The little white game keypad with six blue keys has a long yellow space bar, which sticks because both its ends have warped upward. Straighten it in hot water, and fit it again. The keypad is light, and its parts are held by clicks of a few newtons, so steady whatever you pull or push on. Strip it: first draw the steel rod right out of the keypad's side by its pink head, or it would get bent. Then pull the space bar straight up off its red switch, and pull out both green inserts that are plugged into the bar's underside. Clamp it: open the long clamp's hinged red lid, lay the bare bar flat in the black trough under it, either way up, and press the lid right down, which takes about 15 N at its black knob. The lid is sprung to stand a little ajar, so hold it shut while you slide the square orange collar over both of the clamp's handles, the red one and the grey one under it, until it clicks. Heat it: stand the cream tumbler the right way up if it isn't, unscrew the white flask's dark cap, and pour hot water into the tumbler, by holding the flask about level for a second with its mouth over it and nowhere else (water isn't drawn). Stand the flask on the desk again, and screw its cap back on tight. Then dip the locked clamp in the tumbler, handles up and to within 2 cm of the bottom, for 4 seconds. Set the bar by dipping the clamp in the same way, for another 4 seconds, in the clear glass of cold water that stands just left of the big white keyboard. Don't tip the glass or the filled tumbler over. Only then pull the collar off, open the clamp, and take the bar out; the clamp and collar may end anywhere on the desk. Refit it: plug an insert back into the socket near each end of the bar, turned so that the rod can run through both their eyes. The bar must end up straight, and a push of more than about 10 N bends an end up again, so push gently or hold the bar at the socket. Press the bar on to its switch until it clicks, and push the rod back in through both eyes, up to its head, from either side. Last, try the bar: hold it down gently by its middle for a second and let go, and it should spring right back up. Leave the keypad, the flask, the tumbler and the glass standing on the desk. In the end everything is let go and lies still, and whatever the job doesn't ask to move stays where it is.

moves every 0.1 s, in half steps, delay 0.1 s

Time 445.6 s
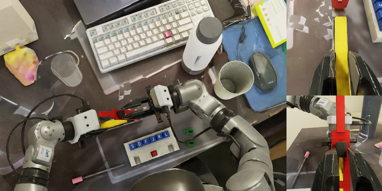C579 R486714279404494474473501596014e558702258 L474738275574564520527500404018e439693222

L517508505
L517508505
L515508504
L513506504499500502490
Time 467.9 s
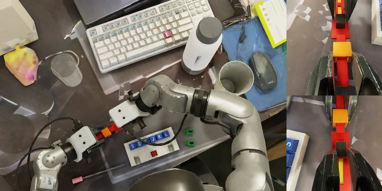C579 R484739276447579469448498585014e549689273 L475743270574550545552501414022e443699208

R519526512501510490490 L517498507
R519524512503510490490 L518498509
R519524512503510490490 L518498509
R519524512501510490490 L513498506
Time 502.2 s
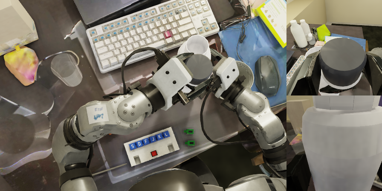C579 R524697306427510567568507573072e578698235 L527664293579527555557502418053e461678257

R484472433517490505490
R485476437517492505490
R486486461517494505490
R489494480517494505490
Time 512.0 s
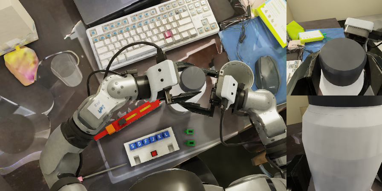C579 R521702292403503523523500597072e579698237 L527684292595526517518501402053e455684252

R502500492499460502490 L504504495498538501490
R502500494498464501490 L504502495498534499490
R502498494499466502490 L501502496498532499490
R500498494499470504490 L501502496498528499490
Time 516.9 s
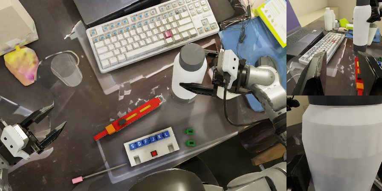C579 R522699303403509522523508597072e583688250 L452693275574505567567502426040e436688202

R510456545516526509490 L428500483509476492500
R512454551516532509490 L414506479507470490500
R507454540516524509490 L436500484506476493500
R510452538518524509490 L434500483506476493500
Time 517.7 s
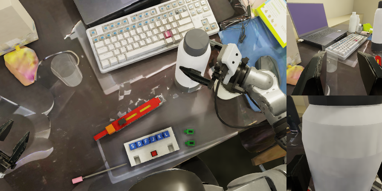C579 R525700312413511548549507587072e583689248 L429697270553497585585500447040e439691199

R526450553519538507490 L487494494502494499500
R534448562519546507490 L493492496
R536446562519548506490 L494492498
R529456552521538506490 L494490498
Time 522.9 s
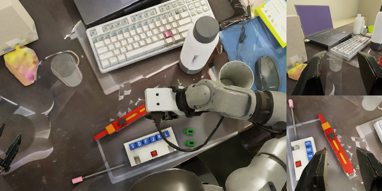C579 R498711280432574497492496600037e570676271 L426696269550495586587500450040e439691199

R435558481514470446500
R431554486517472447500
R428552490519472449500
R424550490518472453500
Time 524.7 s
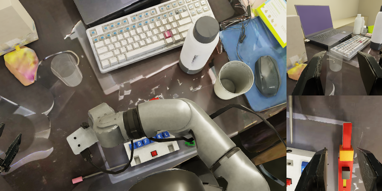C579 R473735268492599492451503587037e515672270 L426696269550495586587500450040e439691199

R482488511506498508500
R483488510504500507500
R483488510504500507500
R483488510506500508500
R481488509504498507500
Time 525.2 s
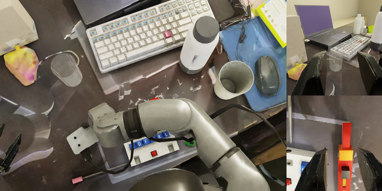C579 R473735268492599492451503587037e515672270 L426696269550495586587500450040e439691199

R481488509504498507500
R481488509504500507500
R482488511507500506500
R482488511507500506500
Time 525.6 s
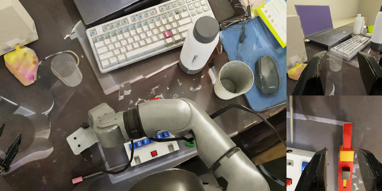C579 R473735268492599492450503587037e515672270 L426696269550495586587500450040e439691199

R480488511507500506500
R480488511506498508500
R483488510506498508500
R482488511506498508500
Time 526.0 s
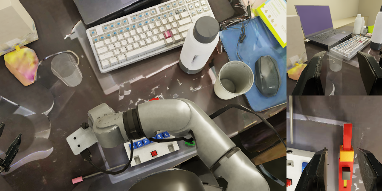C579 R473735268492599492451503587037e515672270 L426696269550495586587500450040e439691199

R482488511506498508500
R482488511507500506500
R482488511507500506500
R470502510506500508500
R460512507506498508500
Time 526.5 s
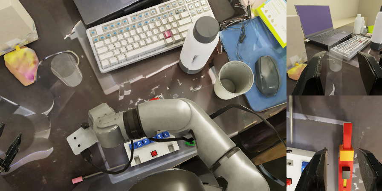C579 R473735268492599492451503587037e514672270 L426696269550495586587500450040e439691199

R459516511506500508500
R465514513507500506500
R472512517507500506500
R475510514507498506500
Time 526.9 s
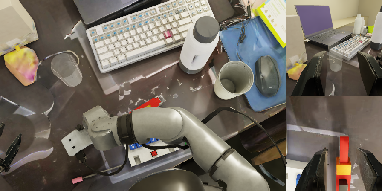C579 R469739267491599492451503587037e511674266 L426696269550495586587500450040e439691199

R479506515507498506500
R482506513507498506500
R484508512505500504500
R487508511505500504500
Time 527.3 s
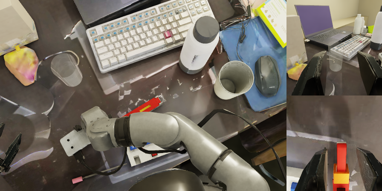C579 R468742267491599492451503587037e510676263 L426696269550495586587500450040e439691199

R487504515507500504500
R488498513507498506500
R488494513507498506500
R487492511507498506463
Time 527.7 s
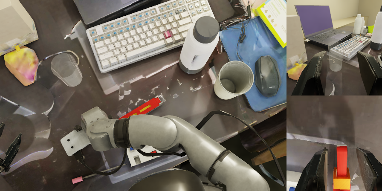C579 R468743267491599491451503587037e509677262 L426696269550495586587500450040e439691199

R487492511507498504463
R487492511507498504478
R487492511505498504489
R487492509505498506489
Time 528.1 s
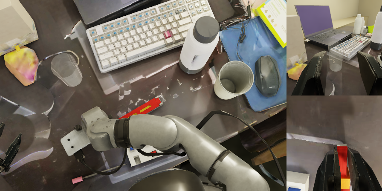C579 R468743267491599492451502587012e509677262 L426696269550495586587500450040e439691199

R487492509505498506489
R487492509507498506490
R487492509507498504490
R487492509505498504490
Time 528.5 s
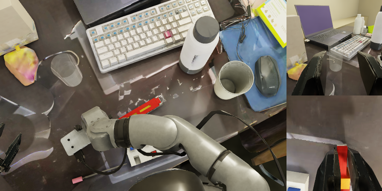C579 R468743267491599492451502587012e509677262 L426696269550495586587500450040e439691199

R487492509505498504490
R487492509505498506490
R487492509505498506490
R487492509505498506490
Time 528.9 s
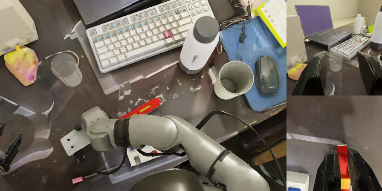C579 R468743267491599492451502587012e509677262 L426696269550495586587500450040e439691199

R487492509505498504490
R487492509505498504490
R487492509505498504490
R487492509507498506490
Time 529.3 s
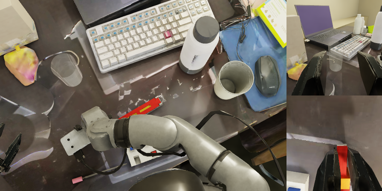C579 R468743267491599492451503587012e509677262 L426696269550495586587500450040e439691199

R487492509507498506490
R489492509507498504490
R487492509505500504490
R487492509505500506490
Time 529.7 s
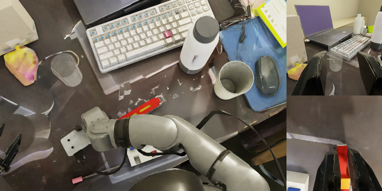C579 R468744267491599492451502587012e509677262 L426696269550495586587500450040e439691199

R487492509505498506490
R487492509505498506490
R487492509505498504490
R487492509505498506490
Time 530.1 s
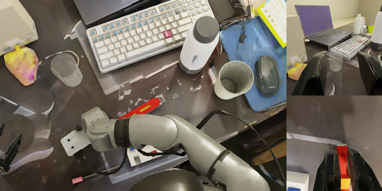C579 R468744267491599493451502587012e509677262 L426696269550495586587500450040e439691199

R487492509505498506490
R487492511505498506490
R487492511505500504490
R487492509505500504490
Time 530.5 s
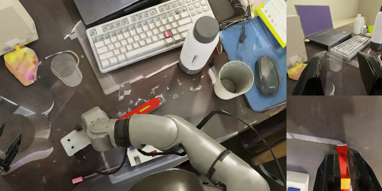C579 R468743267491599492451502587012e509677262 L426696269550495586587500450040e439691199

R487492509505498504490
R487492509505498506490
R487492509505498506490
R487458509507498506490
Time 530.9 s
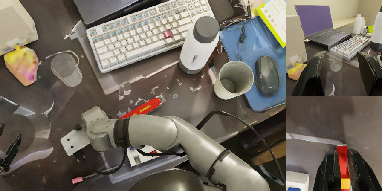C579 R468743267491599492451503587012e509677263 L426696269550495586587500450040e439691199

R489424509507498506490
R499394512502504515490
R506386508494508527490
R520386510488512540490
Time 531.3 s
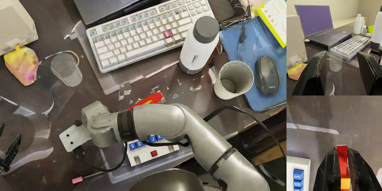C579 R470733270488599493453500588012e514672269 L426696269550495586587500450040e439691199

R521386508486512550490
R521384506484514556490
R518378509485514560490
R517374513487514561490
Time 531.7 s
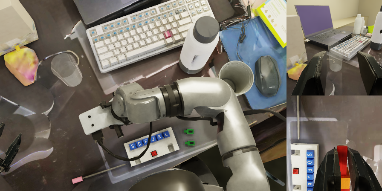C579 R479718274465592486464501593012e534670279 L426696269550495586587500450040e439691199

R518372518489516561490
R521370521491516562490
R526370524494518565490
R533372528498520566490
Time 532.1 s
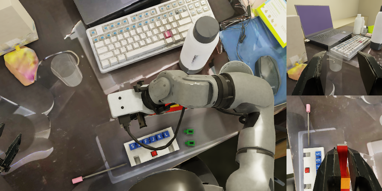C579 R487702277438577483477503597012e555672279 L426696269550495586587500450040e439691199

R540374528502522565490
R547376532506524564490
R553378534510524565490
R558380537515526565490
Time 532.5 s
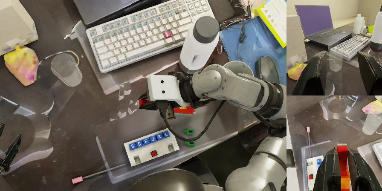C579 R498689281417555491492504600012e573675269 L426696269550495586587500450040e439691199

R564378539519528564490
R569376543521530564490e539536428
R573376542522530562490e522544438
R581380544522534560490
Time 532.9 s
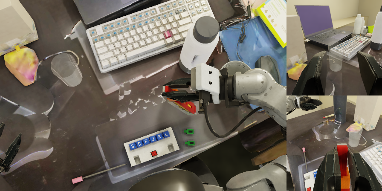C579 R510676285404526507508504600012e584679255 L426696269550495586587500450040e439691199

R591392545520538554490
R596404542518542547490
R601414540517544540490
R600432537515546527490
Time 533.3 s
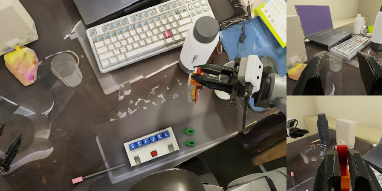C579 R524664291404500529529504596012e586686245 L426696269550495586587500450040e439691199

R600444535513550518490
R599458531511550512490
R600466529510550509490
R588472527511542505490
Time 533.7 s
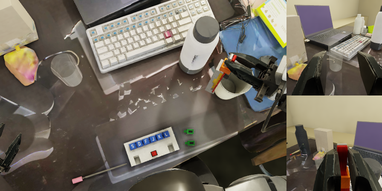C579 R540660296415493553553505585012e587688237 L426696269550495586587500450040e439691199

R578478525512536503490
R572486525510530503490
R571490522510528503490
R549486516510520503490
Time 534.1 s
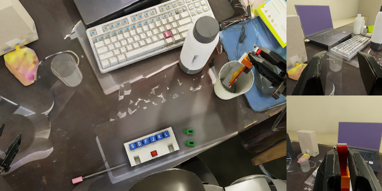C579 R551660300426492566566505575012e587688233 L426696269550495586587500450040e439691199

R531482509510514503490
R517480505510508503490
R515480504510506503490
R515482504510506503490
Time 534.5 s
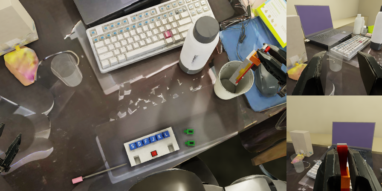C579 R554660301429492570570504572012e587688232 L426696269550495586587500450040e439691199

R513482504510506503490
R513482504508506502490
R512482503508506502490
R512482503508506502490
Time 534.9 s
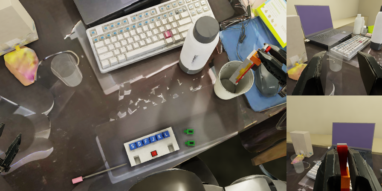C579 R555660301429491570570504572012e587689232 L426696269550495586587500450040e439691199

R513482504508506502490
R513482504508506502490
R513482504508506502490
R513482504508506502490
R513482504508506502490
R513482504508506502490
R510484503508506502490
R506488502506504502490
R502494501
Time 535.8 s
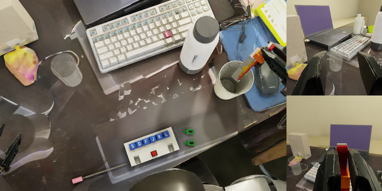C579 R556659301431489571572503570012e587689232 L426696269550495586587500450040e439691199

R500496500
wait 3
R501514498
R501532498
R501552498
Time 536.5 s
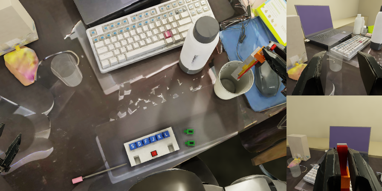C579 R557659301431487572572503569012e586690232 L426696269550495586587500450040e439691199

R498558499
R496562499
R494562498
R496572499
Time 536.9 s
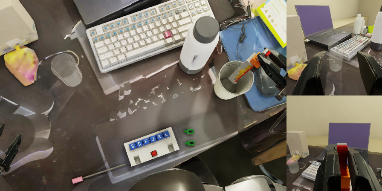C579 R557668301432487572572503569012e582695228 L426696269550495586587500450040e439691199

R496580499
R496580501
R492570500
R492558498
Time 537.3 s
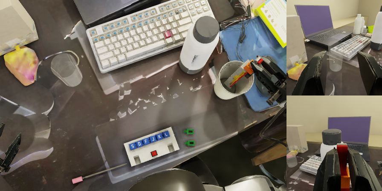C579 R557681301432487573573503568012e577700225 L426696269550495586587500450040e439691199

R490534497
R492528498
R490524497
R492528498
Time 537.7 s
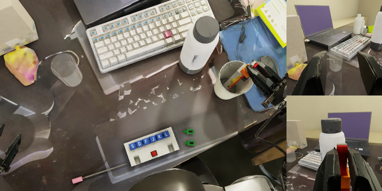C579 R557688301432488572573503569012e574702225 L426696269550495586587500450040e439691199

R490518497
R492516498
R490514497
R492518498
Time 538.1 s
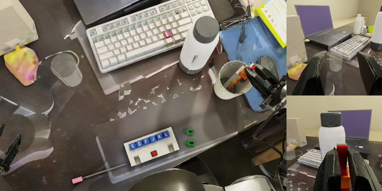C579 R557691301432488573573502568012e573703224 L426696269550495586587500450040e439691199

R490518497
R490514497
R490508497
R490502497
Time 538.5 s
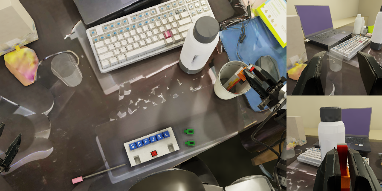C579 R557694301432488573573502568012e572704224 L426696269550495586587500450040e439691199

R490500499
R490500499
R490500497
R490500497
